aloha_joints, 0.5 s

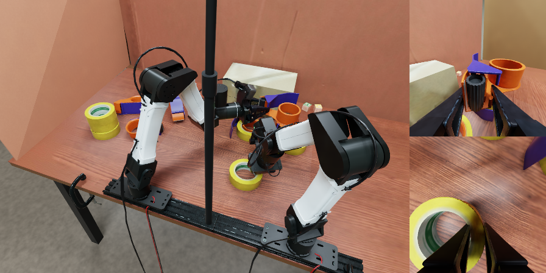R joints 37 83 33 -18 2 7, 235 -91 34, 34 19 -92, 46 -89 -1, 22. L joints -27 113 47 67 32 1, 399 -53 187, 51 -86 0, -86 -51 -1, 41. Camera -396 -123 733, 70 26 -67, 35 -94 0
[-0.465, 1.978, 0.812, 1.162, 0.565, 0.014, 0.40, 0.644, 1.444, 0.576, -0.309, 0.041, 0.128, 0.22]

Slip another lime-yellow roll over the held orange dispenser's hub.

[-0.465, 1.978, 0.812, 1.162, 0.565, 0.014, 0.00, 0.508, 1.280, 0.921, -0.830, -0.189, -0.043, 0.00]
